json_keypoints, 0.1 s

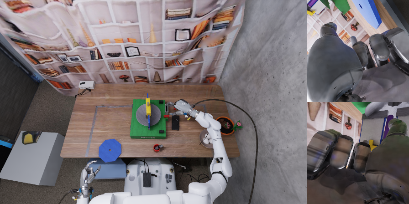R 595 -159 244, 24 56 -79, -80 -36 -49, 59, tips -58 -129 233, -53 -198 233, -19 -137 132, 1 -142 128, 18 -151 119. L 222 377 90, 63 -73 -26, 71 68 -21, 41, tips -82 140 222, -82 192 223, -42 139 132, -21 145 131, -2 149 119. Camera 58 -13 1304, 49 -2 -87, -1 -100 1
{"right": {"points": [567.1, -226.2, 339.5, 626.7, -144.9, 263.4, 564.0, -173.1, 224.9], "thumb": [-57.7, -128.9, 233.5], "index": [-52.8, -198.1, 233.5], "middle": [-18.9, -137.4, 131.7], "ring": [0.7, -142.0, 128.1], "little": [17.8, -150.8, 119.1]}, "left": {"points": [147.2, 465.2, 121.5, 243.7, 397.6, 83.6, 200.9, 356.6, 96.2], "thumb": [-81.5, 139.7, 222.3], "index": [-81.8, 191.6, 222.6], "middle": [-41.8, 139.3, 131.8], "ring": [-20.7, 144.7, 131.3], "little": [-1.6, 149.0, 119.1]}}

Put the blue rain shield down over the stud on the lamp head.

{"right": {"points": [542.4, -232.8, 331.0, 616.7, -160.4, 255.6, 553.1, -202.4, 206.9], "thumb": [-59.0, -125.9, 233.5], "index": [-54.1, -202.1, 233.5], "middle": [-19.0, -137.5, 131.5]}, "left": {"points": [121.2, 482.6, 97.5, 222.7, 420.5, 64.9, 188.4, 379.8, 86.4], "thumb": [-81.1, 140.7, 222.1], "index": [-81.4, 190.4, 222.5]}}
